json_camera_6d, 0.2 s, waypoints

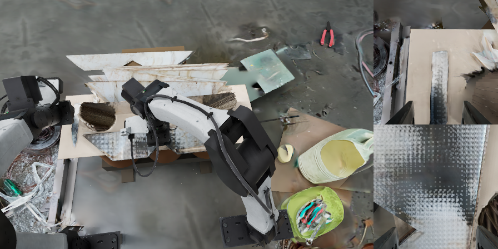R -89 34 731, -5 38 92, -11 -92 38, 64. L -380 -43 698, -11 -18 98, 99 -10 10, 39. Camera 724, 6 -39 -92
{"right": {"position": [-0.089, 0.034, 0.731], "rotation": [-0.993, 0.083, -0.087, -0.110, -0.920, 0.377], "gripper": 0.064}, "left": {"position": [-0.380, -0.043, 0.698], "rotation": [-0.076, -0.978, -0.192, 0.991, -0.096, 0.096], "gripper": 0.039}}

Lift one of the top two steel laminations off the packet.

{"right": {"position": [-0.089, 0.039, 0.739], "rotation": [-0.993, 0.083, -0.087, -0.110, -0.919, 0.379], "gripper": 0.063}, "left": {"position": [-0.380, -0.043, 0.698], "rotation": [-0.076, -0.978, -0.192, 0.991, -0.096, 0.096], "gripper": 0.040}}
